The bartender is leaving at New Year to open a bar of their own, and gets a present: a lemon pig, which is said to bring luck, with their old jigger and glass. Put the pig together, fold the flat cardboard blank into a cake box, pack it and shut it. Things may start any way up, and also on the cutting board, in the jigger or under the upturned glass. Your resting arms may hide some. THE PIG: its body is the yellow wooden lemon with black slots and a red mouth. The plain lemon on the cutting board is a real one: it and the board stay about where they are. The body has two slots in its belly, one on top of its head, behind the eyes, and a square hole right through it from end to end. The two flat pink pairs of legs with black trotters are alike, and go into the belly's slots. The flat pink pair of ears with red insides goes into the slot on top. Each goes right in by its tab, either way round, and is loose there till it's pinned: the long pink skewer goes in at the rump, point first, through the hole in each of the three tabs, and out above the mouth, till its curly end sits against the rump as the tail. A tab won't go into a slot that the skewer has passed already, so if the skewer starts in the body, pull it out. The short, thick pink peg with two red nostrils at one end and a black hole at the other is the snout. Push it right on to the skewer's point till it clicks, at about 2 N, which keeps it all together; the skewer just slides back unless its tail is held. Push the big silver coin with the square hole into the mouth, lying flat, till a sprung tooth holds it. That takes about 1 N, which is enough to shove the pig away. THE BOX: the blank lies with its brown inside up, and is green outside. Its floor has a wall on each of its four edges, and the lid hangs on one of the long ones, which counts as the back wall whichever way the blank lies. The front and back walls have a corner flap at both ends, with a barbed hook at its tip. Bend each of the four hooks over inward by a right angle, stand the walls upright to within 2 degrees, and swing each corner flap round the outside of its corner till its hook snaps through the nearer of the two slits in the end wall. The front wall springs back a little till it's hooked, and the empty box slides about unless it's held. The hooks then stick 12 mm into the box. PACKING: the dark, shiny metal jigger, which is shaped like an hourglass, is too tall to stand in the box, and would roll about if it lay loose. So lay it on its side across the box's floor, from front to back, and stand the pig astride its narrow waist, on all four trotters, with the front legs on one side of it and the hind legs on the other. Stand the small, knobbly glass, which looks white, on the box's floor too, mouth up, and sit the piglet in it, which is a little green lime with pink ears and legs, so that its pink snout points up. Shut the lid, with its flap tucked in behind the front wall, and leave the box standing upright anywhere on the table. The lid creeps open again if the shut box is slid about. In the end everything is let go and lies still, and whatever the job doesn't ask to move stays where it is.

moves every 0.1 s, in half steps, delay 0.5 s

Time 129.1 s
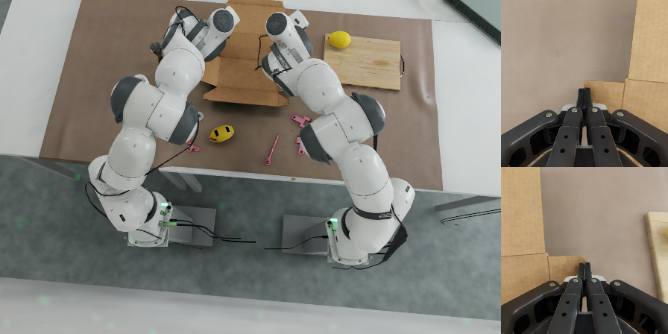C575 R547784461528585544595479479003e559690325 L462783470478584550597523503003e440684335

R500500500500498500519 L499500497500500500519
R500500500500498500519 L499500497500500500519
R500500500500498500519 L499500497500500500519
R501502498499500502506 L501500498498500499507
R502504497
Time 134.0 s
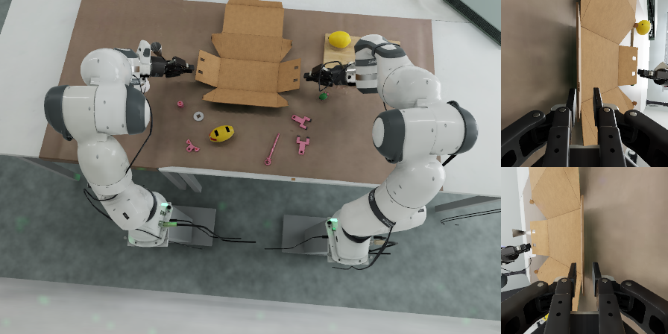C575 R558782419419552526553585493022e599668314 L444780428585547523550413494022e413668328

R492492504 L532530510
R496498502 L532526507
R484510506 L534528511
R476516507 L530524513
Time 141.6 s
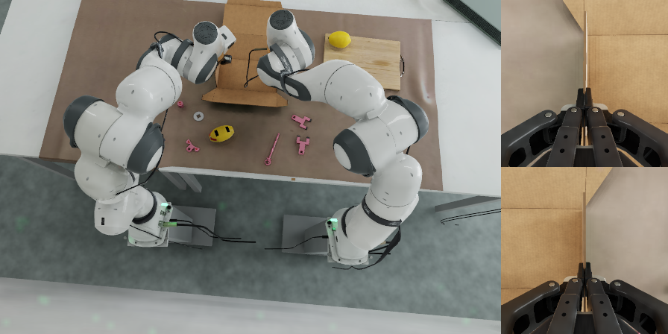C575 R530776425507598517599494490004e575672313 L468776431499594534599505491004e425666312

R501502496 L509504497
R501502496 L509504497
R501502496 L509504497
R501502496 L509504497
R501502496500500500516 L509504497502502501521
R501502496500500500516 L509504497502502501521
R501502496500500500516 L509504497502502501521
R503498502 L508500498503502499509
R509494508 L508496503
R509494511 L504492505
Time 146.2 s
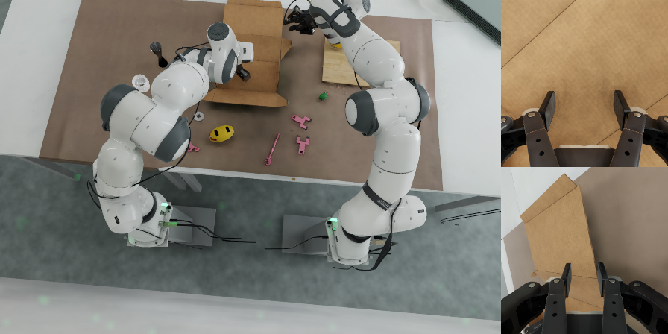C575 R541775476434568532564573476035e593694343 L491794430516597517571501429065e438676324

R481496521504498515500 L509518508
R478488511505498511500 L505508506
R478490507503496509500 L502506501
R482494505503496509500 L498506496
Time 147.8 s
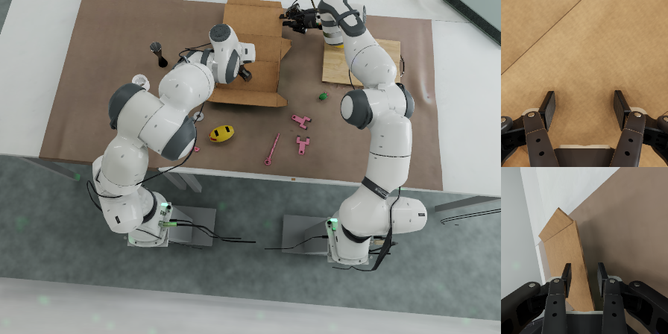C575 R535784490420548536543588479035e597717354 L493797431517597517570500428066e441679325

R482514509496502495500 L496504492
R487512505496502492500 L496504492
R491510503496502492500 L496504492
R496508502496502492500 L496504492
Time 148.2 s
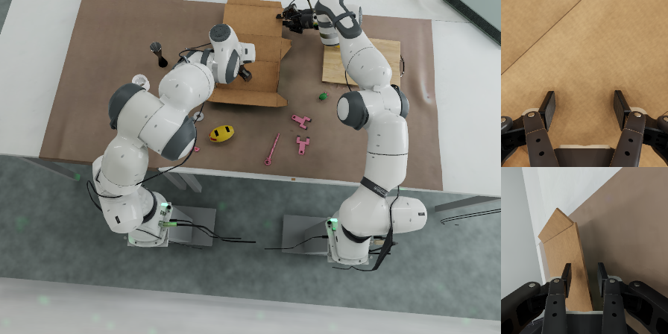C575 R533785491419546536542589480035e595721355 L493797431517597517570500428066e441679325

R499506502496502492500 L496504492
R500506500496502492500 L496504492
R500506500494502491500 L496504492
R498506499496502492500 L496504492
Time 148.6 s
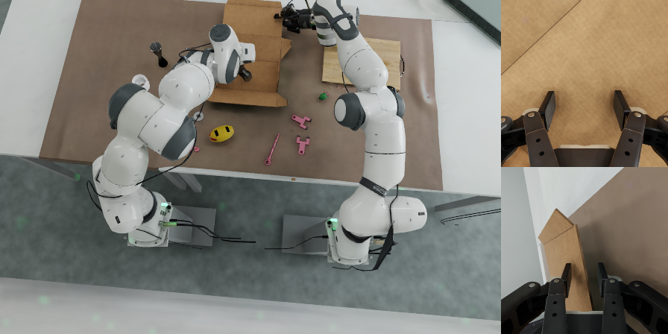C575 R530786492419546536541589480035e594724355 L493797431517597517570500428066e441679325

R499504502496502495500 L496504492
L496504492
L496504492
R504502501 L496504492
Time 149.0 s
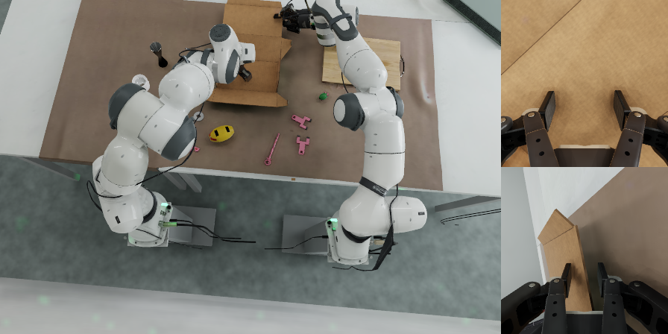C575 R530786493419546536542589480035e593725355 L493797431517597517570500428066e441679325

L496504492
L496504492
L496504492
L496504492
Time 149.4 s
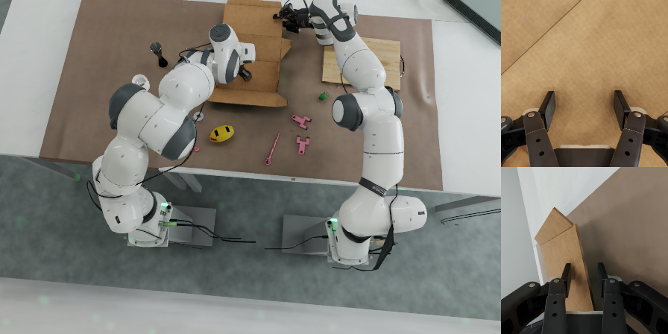C575 R530786493420549535544587478035e593725355 L493797431517597517570500428066e441679325

R500480490514492497500 L496504492
R497460483527482496500 L496504492
R496444473537472496500 L496504492
R495434461540466498500 L496504492
R496430449539462500494 L496504492
R496430439538460502495 L496504492
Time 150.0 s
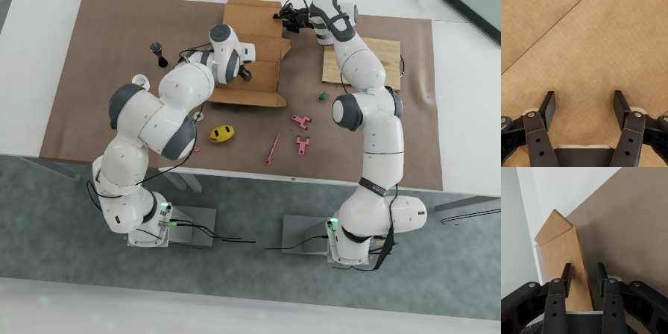C575 R530787493421549536544587478035e593725355 L493797431517597517570500428066e441679325

R493426435538458502493 L497504493
R490424433539458503500 L497504493
R488428429538456502500 L497504493
R487434426536454500500 L497504493
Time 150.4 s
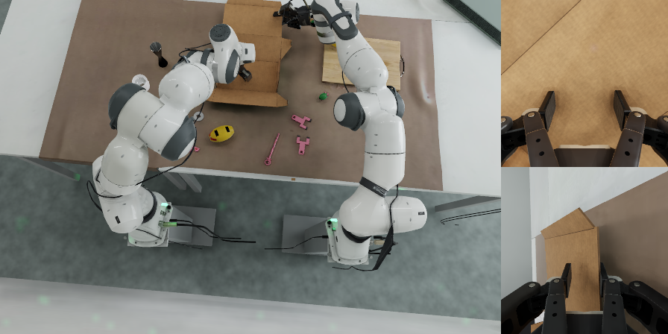C575 R530782493419547535549587498035e594723355 L493797431517597517570500428066e441679325

R487440423533452501500 L497504493
R487442423532450503500 L497504493
R487446423531448504493 L497504493
R487446426530448506493 L497504493
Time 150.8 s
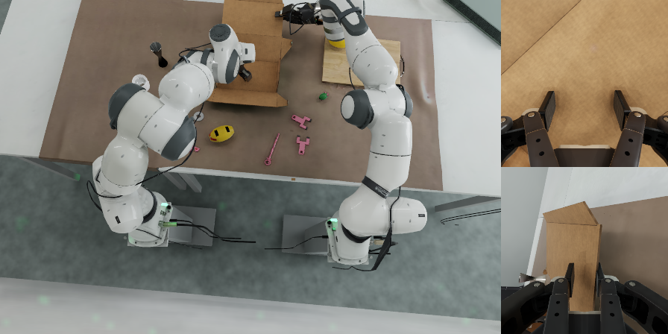C575 R530775488414542529549584523028e598718354 L493797431517597517570500428066e441679326

R488446429530448506491 L497504493
R486446432529448508500 L497504493
R486450432529448510493 L497504493
R485452434531448514495 L497504493
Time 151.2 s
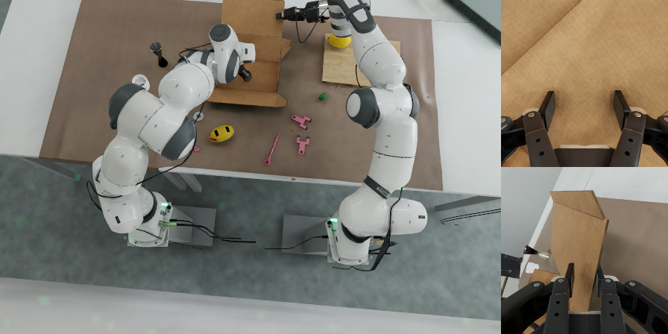C575 R530769480410540517543578546028e601715353 L493797431517597517570500428066e441679326

R486458435534458514490 L497504493
R487460438536466515494 L497504493
R487462441533474513494 L497504493
R487462441524480511500 L497504493
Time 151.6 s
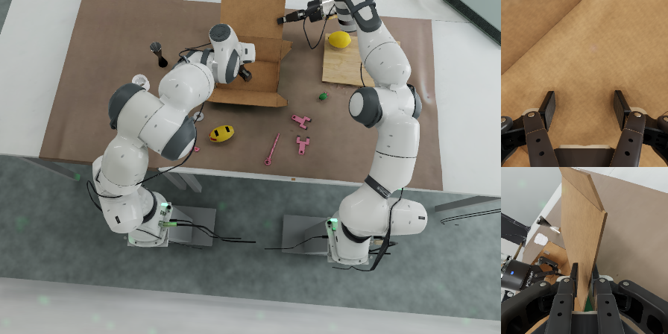C575 R530764471408540500531570564018e602715353 L493797431517597517570500428066e441679326

R487464438520484506493 L497504493
R488466439519488504494 L497504493
R487470441519492504494 L497504493
R488478446521496502500 L497504493
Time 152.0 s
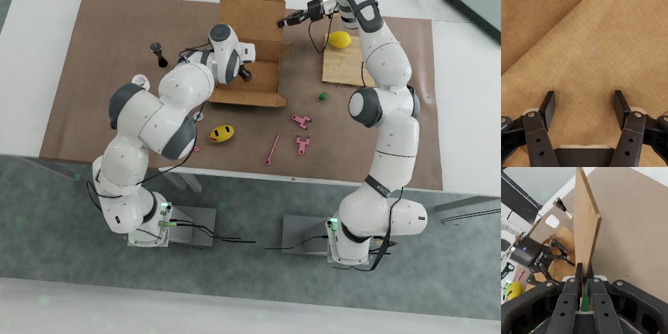C575 R530761465408539490516559579008e603717354 L493797431517597517570500428066e441679326

R490480444519496504500 L497504493
R490480444517496504500 L497504493
R489482449514496505497 L497504493
R489484456508496506497 L496504495
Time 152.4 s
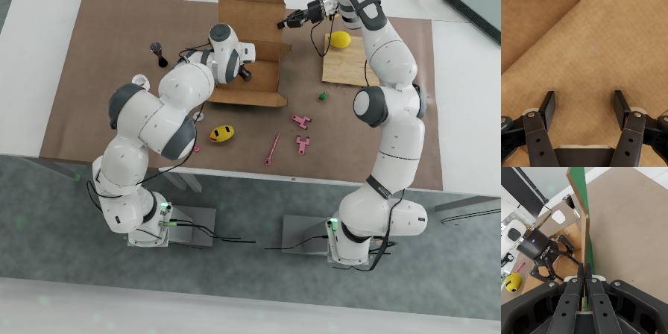C575 R529759461408538488510551585004e604711352 L493797431517597516570500428066e441679326

R491484460505496506497 L496504495
R490486464503496507497 L496504495
R491486467503496507497 L497504493
R491486467501496506497 L496504495
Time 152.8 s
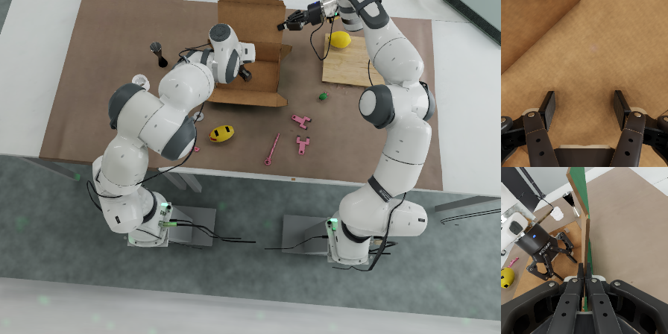C575 R529758459409541491511544589004e605704349 L493797431517597516570500428066e441679326

R491486467500496507497 L496504495
R490488472498498506497 L496504495
R491492477497498505497 L496506495
R491496484 L496506495
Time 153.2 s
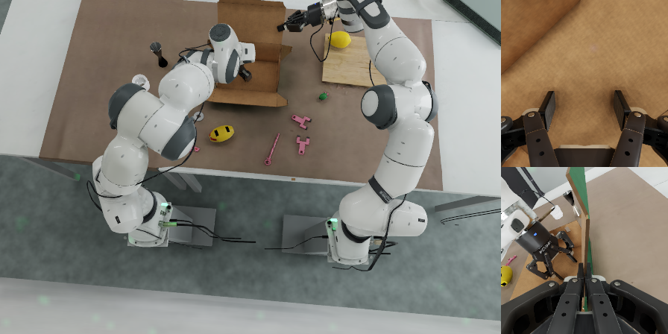C575 R529757457409541492511541591004e606701347 L493797431517597516570500428066e441679326

R491500492 L495508497
R493504495 L495508497
R494506498 L495508497
R494506498 L495508497
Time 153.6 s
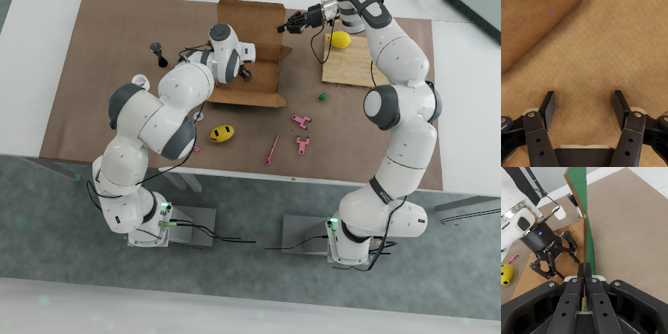C575 R529756455409540492509539591004e606698345 L493797431517597516570500428066e441679325

R494506498 L495508497
R494504498 L495508497
R493504500 L495508497
R493504500 L495508497
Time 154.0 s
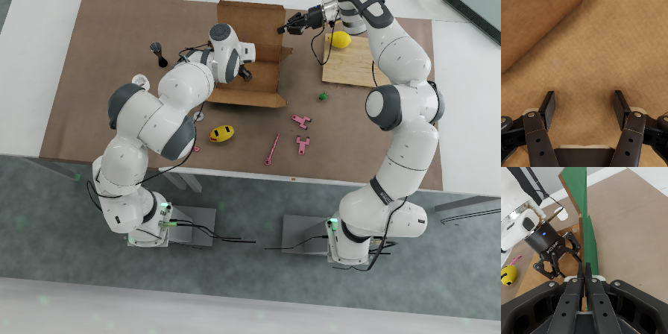C575 R529756453408539492509540591004e607696344 L493797431517597516570499428066e441678325

R493504500 L495508497
R493504500 L495508497
R493504500 L495508497
R493504500 L495508497
R493504500 L495508497
R493502500 L494508498
R494502501 L496506499
R494502501 L496506499
R494502501 L496506499
R494502501 L496506499
R494502501 L497506498
R494502501 L497506498
R495502494503500499497 L496506499
R496502488507500500496 L496506499
R496502488507500500497 L496506499
R497504483510500500496 L497506498
R500504478514500497496 L497506498
R501504474517500497497 L497506498
R503504471517500497497 L499506497
R505504475514502497497 L499506497
R506504480509502497497 L499506497
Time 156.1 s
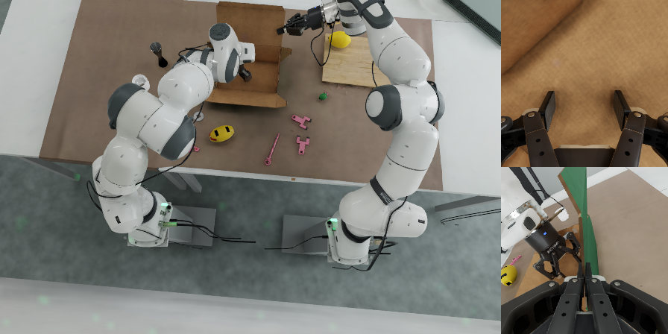C575 R528756453408538492508539592004e607696344 L493797431517597515570499428066e441678326

R507504486508502496497 L499506497
R507504490505502496496 L499506497
R506504492 L499506497
R507504493 L499506497
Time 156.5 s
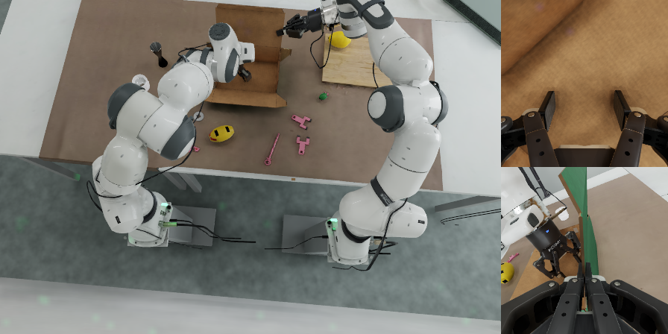C575 R528756451408538493507534594004e607694343 L492797431517597515570499429066e441678326

R507504493 L499506497
R507504493 L499506497
R507504493 L499506497
R507504493 L499506497
